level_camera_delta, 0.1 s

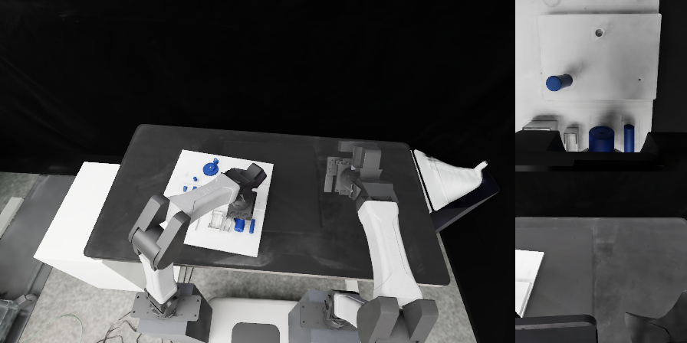R 268 706 437, 3 69 72, 100 1 -4, 72. L -37 869 387, 3 98 20, 98 1 -19, 29. Camera 913, 2 83 56, 100 -3 0

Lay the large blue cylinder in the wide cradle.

R500500500500500500500 L480464503502500499471
